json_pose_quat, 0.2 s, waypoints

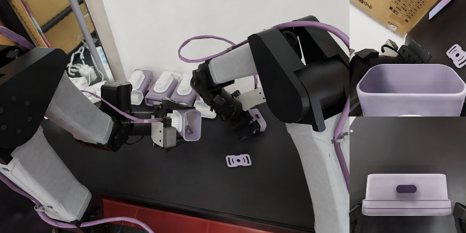R 374 -108 26, 23 -60 -77, -93 -36 1, 89. L 267 56 128, 25 -95 -19, -62 -1 -78, 72. Camera -81 0 562, 64 17 -75, 16 -98 -8
{"right": {"position": [0.374, -0.108, 0.026], "rotation": [0.195, 0.776, -0.532, 0.279], "gripper": 0.089}, "left": {"position": [0.267, 0.056, 0.128], "rotation": [0.123, 0.338, -0.692, 0.626], "gripper": 0.072}}

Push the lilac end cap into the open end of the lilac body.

{"right": {"position": [0.375, -0.111, 0.024], "rotation": [0.196, 0.774, -0.535, 0.278], "gripper": 0.090}, "left": {"position": [0.266, 0.056, 0.128], "gripper": 0.031}}
